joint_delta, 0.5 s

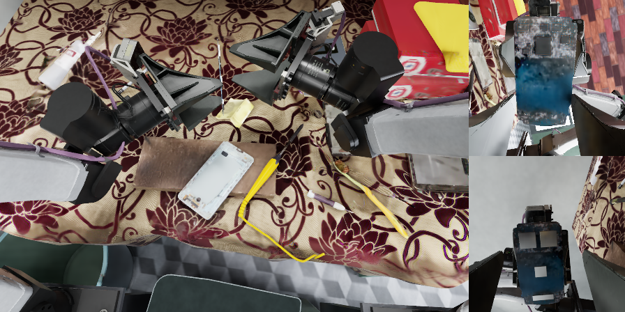R joints 26 115 57 65 -37 84, 389 17 207, 44 89 10, 21 0 -98, 86. L joints -23 99 31 75 29 -82, 336 59 199, 61 -78 11, -22 -4 97, 58. Camera 54 -1 558, 43 5 -90, 5 -100 -3

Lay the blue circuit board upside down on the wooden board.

R508492503500508497501 L500499504501500502459
